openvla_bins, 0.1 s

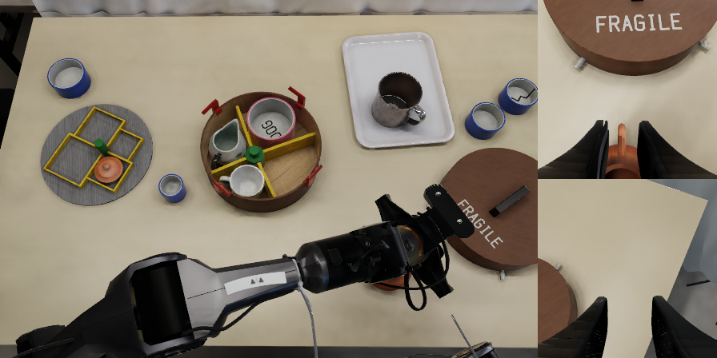R 470 160 582, 67 -3 74, 43 83 -36, 31. L 247 97 750, 51 5 86, 48 81 -33, 22. Camera 849, -1 -37 -93

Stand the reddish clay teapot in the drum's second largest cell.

128 128 128 128 128 128 80 128 130 134 127 128 127 55
